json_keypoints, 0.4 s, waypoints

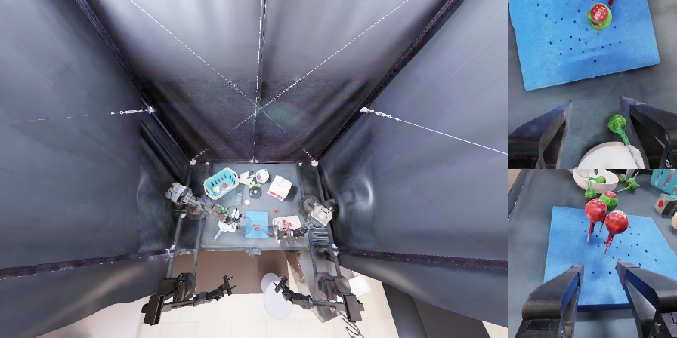R -177 -84 47, 17 95 -26, 97 -12 21, 31. L -129 107 81, -6 -49 -87, -98 17 -3, 49. Camera -252 44 1246, 44 -3 -90, 0 -100 3
{"right": {"points": [-197.6, -198.3, 78.9, -202.0, -81.3, 41.8, -152.3, -87.3, 52.7]}, "left": {"points": [-122.1, 165.8, 185.7, -163.0, 113.1, 80.1, -94.8, 101.2, 82.3]}}

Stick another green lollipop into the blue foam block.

{"right": {"points": [-235.4, -192.6, 98.2, -223.0, -82.5, 45.5, -174.9, -98.3, 48.4]}, "left": {"points": [-139.6, 147.6, 216.3, -174.3, 117.6, 100.0, -104.4, 117.4, 100.2]}}
